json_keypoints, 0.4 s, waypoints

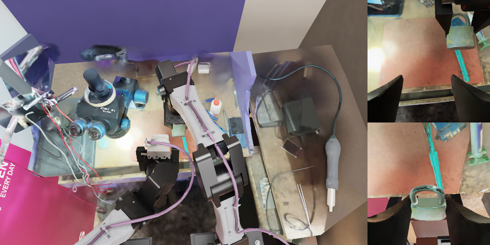R 380 -49 98, 14 -2 -99, -7 -100 1, 42. L 285 16 130, 92 -6 -38, -8 -100 -4, 66. Camera 39 -48 884, 41 -2 -91, -8 -100 -1
{"right": {"points": [362.8, -46.4, 216.3, 382.2, -17.5, 97.3, 378.0, -79.7, 97.8]}, "left": {"points": [174.3, 23.6, 175.1, 281.5, -26.7, 128.2, 288.7, 58.7, 131.4]}}

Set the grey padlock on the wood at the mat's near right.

{"right": {"points": [347.8, -110.0, 218.8, 357.3, -97.3, 99.4, 360.1, -117.1, 99.2]}, "left": {"points": [159.2, 83.2, 240.0, 260.4, 32.4, 181.3, 266.0, 118.6, 179.9]}}
